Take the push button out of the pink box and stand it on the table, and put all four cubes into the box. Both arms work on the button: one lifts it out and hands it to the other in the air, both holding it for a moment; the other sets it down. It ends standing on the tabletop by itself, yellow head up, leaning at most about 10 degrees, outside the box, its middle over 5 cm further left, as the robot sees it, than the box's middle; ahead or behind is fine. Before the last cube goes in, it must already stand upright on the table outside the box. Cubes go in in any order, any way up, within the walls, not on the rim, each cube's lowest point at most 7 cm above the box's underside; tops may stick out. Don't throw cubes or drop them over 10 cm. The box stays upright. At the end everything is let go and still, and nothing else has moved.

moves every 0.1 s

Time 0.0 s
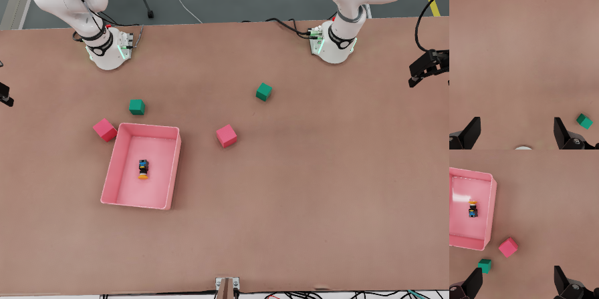C571 R350650333502600501400502491088e355596451 L616640341499600499400499502089e620596457

R510510498500500500495
R521520496500501500495
R531529494500501500487
R537534493500501500492
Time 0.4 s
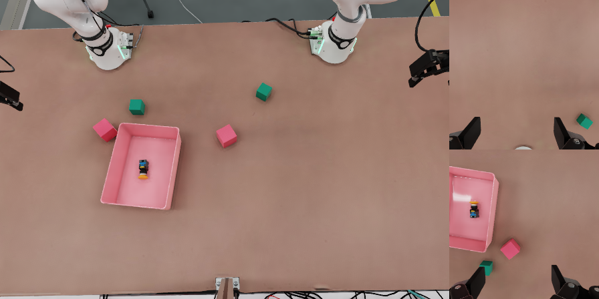C571 R355655333501600502400502491079e356596451 L616640341499600499400499502089e620596457

R538536493499502500492
R537535494499502500492
R536534494499502500492
R536533495499502499492
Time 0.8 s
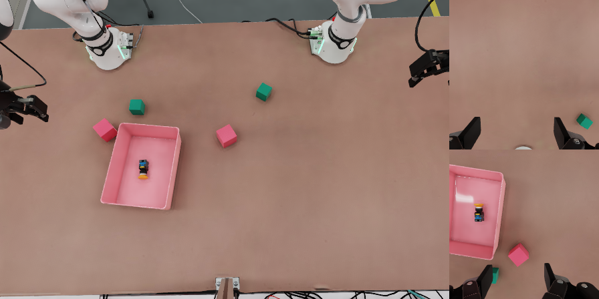C571 R366666331501600502400501491067e357596450 L616640341499600499400499502089e620596457

R526522496
R526523496499502499494
R528524495499502499495
R534528494499502499495
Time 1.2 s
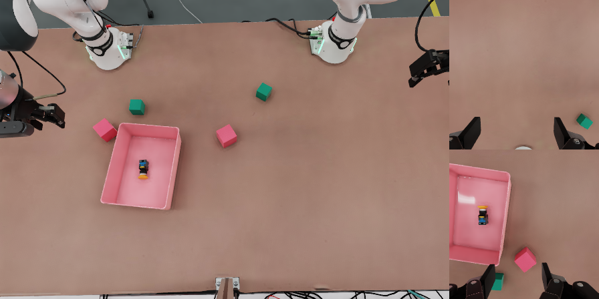C571 R373674330500600501400500492061e359596448 L616640341499600499400499502089e620596457

R538532493
R539534493
R539535493500503499500
R538534493500503499500
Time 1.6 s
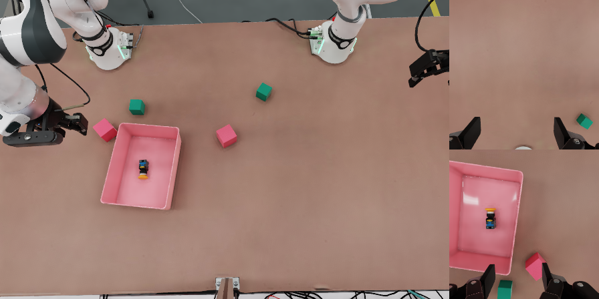C571 R385684328500600501400500493062e360597444 L616640341499600499400499502089e620596457

R537533492
R537533492
R535534492
R534535493499502500500
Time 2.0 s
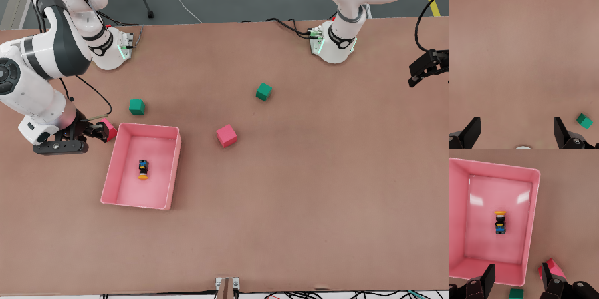C571 R395695327501600501400501494062e362598439 L616640341499600499400499502089e620596457

R533536493
R530538493
R527539493499502501500
R524540493
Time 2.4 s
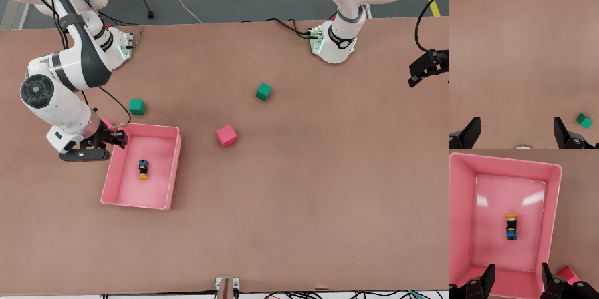C571 R405707326502600502400502495062e365601432 L616640341499600499400499502089e620596457

R519542493
R517544494499502502500
R515545494
R511546495
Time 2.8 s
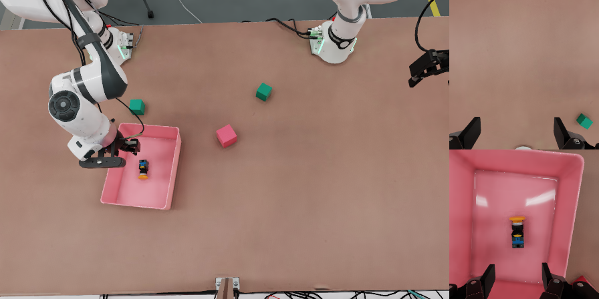C571 R410720325501600502400501497062e367604425 L616640341499600499400499502089e620596457

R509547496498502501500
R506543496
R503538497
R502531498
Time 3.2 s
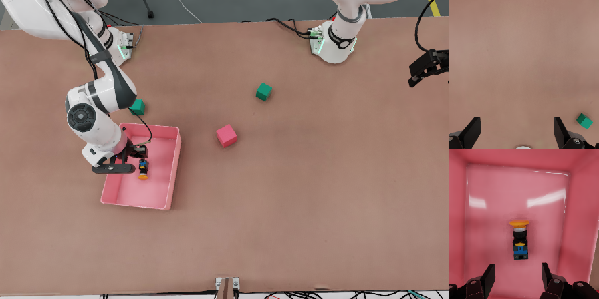C571 R412734324502600501400502498062e369608419 L616640341499600499400499502089e620596457

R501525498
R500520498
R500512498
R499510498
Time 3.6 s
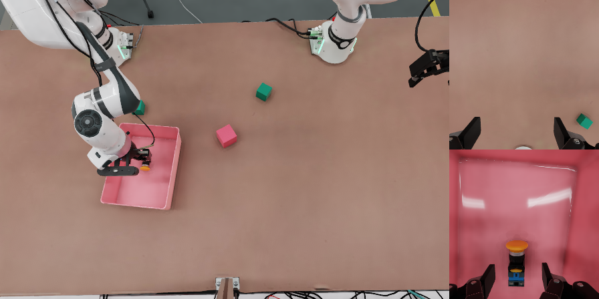C571 R413741324502600501400502498062e370610415 L616640341499600499400499502089e620596457

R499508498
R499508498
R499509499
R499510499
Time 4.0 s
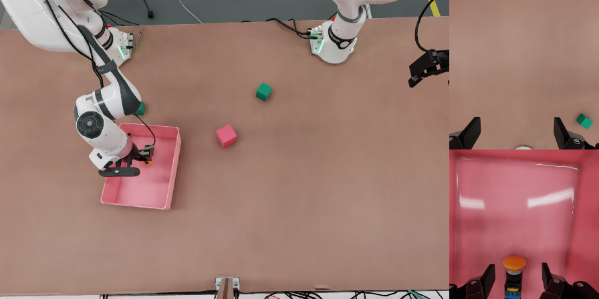C571 R413743324502600501400502498062e370611414 L616640341499600499400499502089e620596457

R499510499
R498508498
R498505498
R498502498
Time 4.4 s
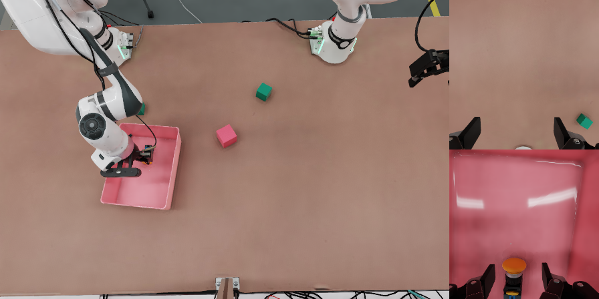C571 R413746325502600502400502498062e371612413 L616640341499600499400499502089e620596457

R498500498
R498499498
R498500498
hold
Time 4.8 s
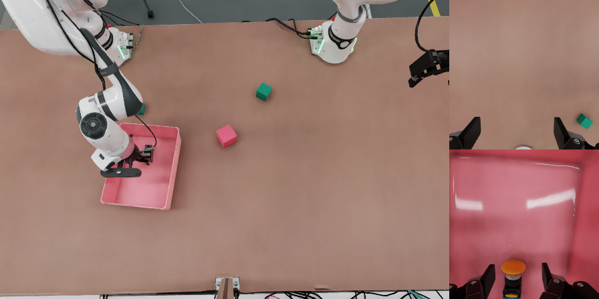C571 R413746324501600500400501498062e371612413 L616640341499600499400499502089e620596457

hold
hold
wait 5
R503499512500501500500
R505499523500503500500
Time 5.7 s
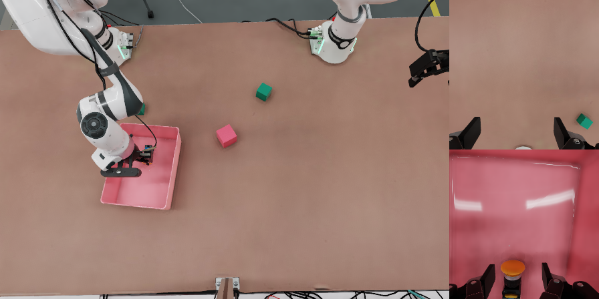C571 R413746325501600500400501499062e371612413 L616640341499600499400499502089e620596457

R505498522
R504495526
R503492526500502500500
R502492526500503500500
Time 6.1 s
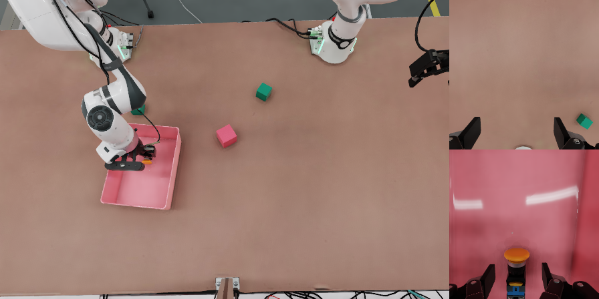C571 R415748331500600500400500501062e372610416 L616640341499600499400499502089e620596457

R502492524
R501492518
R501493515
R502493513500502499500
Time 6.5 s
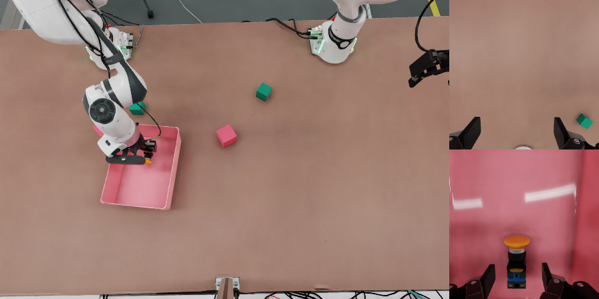C571 R415747335500600500400499503062e372608419 L616640341499600499400499502089e620596457

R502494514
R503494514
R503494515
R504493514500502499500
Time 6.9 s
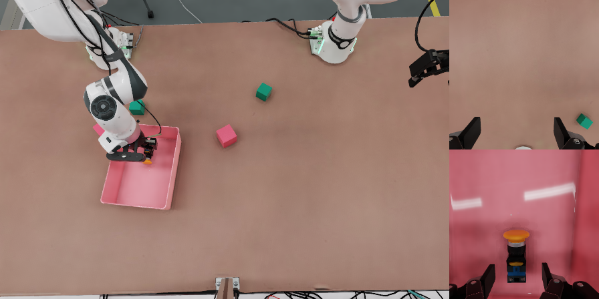C571 R415747338499600500400499504062e372608420 L616640341499600499400499502089e620596457

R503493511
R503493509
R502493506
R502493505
